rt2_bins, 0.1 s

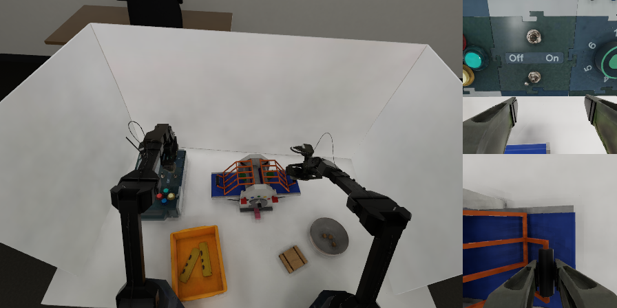R 510 -208 110, 31 24 -92, 12 -97 -22, 12. L 515 313 150, -1 -1 -100, 100 8 -1, 65. Camera -73 63 980, 62 1 -78, 5 -100 3

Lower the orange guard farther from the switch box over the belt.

0 128 128 128 128 128 127 94 127 127 119 128 128 127 1
